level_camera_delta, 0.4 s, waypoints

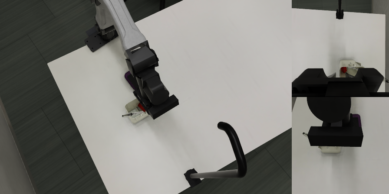R 17 926 267, 19 92 -33, -85 -2 -53, 32. Camera 1041, 1 96 29, 100 -1 0

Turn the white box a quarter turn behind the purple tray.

R501516502506500501501
